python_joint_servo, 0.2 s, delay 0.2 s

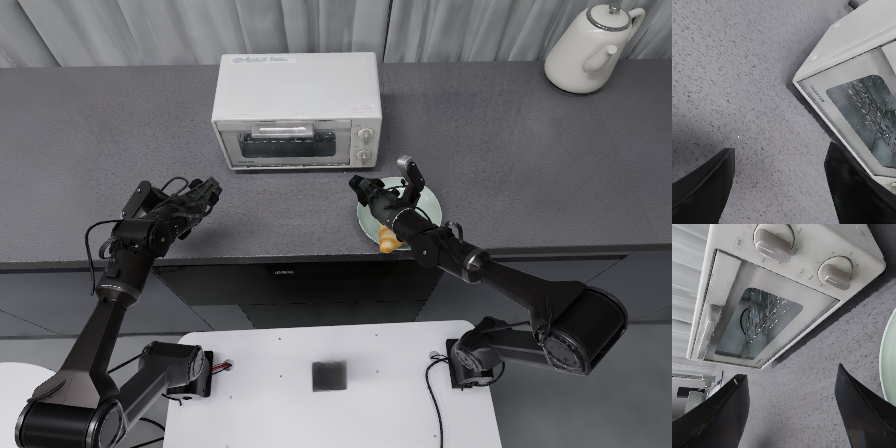R joints 39 70 -34 26 -14 44, 307 -86 135, 80 49 -34, -4 -52 -86, 57. L joints -9 57 -46 -4 37 -47, 285 240 150, 71 -15 -69, 41 -71 57, 66. Camera -160 -7 848, 48 -2 -88, -5 -100 0
right.servo_j([0.683, 1.216, -0.587, 0.448, -0.245, 0.772])
right.gripper.move(0.057)
left.servo_j([-0.158, 0.997, -0.797, -0.077, 0.641, -0.827])
left.gripper.move(0.066)

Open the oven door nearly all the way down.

right.servo_j([0.771, 1.383, -0.775, 0.490, -0.382, 0.984])
right.gripper.move(0.048)
left.servo_j([-0.196, 1.171, -1.049, -0.070, 0.775, -1.101])
left.gripper.move(0.059)
